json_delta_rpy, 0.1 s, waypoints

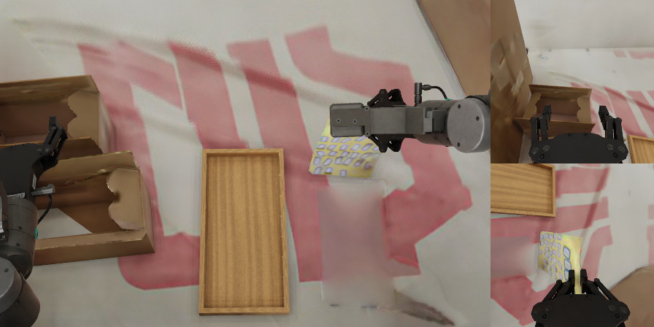R 468 -259 223, 56 18 -81, 83 -24 51, 9. L 565 216 307, 94 -17 -30, -16 -99 4, 72. Camera 108 58 1034, 39 -13 -91, -32 -95 0

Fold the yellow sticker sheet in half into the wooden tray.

{"right": {"position": {"x": -2.6, "y": 11.2, "z": 36.2}, "rotation": {"roll": -2.3, "pitch": -4.9, "yaw": 0.7}, "grip": 0.00}}
